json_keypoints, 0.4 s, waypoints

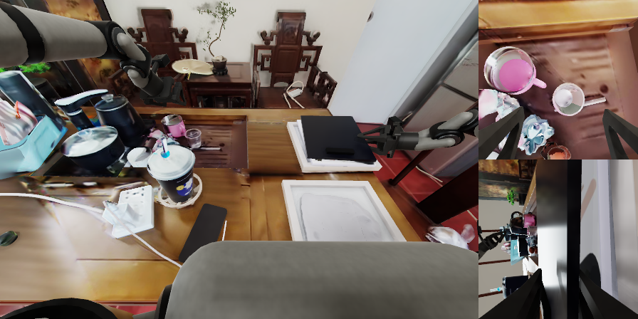R 523 -363 61, 45 83 -32, -5 -34 -94, 31. L 606 286 149, 53 -24 -82, -19 -97 15, 76. Base. Camera 64 60 432, 69 0 -72, 0 -100 0
{"right": {"points": [468.2, -462.9, 99.2, 524.0, -354.6, 84.6, 521.4, -371.7, 36.6]}, "left": {"points": [542.3, 313.9, 246.9, 596.3, 239.3, 156.3, 614.9, 332.0, 141.6]}, "base": [0.0, 0.0, 0.000]}

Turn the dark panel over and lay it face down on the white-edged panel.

{"right": {"points": [457.7, -485.5, 97.4, 513.6, -376.9, 84.1, 511.7, -394.4, 35.1]}, "left": {"points": [561.3, 324.8, 207.1, 622.4, 265.6, 109.0, 636.6, 363.8, 108.7]}}
